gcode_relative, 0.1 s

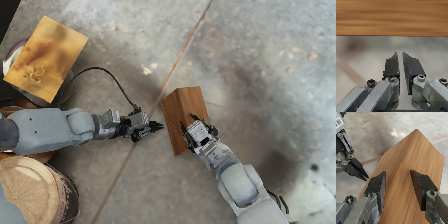R 421 39 141, 53 58 -62, 82 -54 19, 33. L 401 113 21, 37 -69 -62, -85 -52 7, 7. Camera 136 3 1329, 24 8 -97, 31 -95 0

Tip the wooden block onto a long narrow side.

T1 G91 G1 X8.5 Y6.6 Z-5.4 A-0.3 B0.0 C1.4 S59.1
T2 G91 G1 X-4.4 Y8.2 Z6.5 A2.7 B1.8 C0.1 S7.8
